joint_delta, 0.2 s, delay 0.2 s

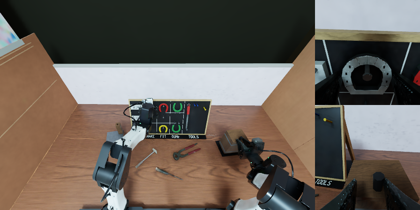R joints -44 89 20 60 -55 -6, 327 -387 175, 98 17 -10, 17 -99 -2, 35. L joints -17 105 71 12 -14 -8, 532 139 223, 93 -1 -37, -1 -100 2, 61. Camera -44 65 849, 69 3 -72, 2 -100 -2

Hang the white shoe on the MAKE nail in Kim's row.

R514518520518528514501 L494500478535488513521
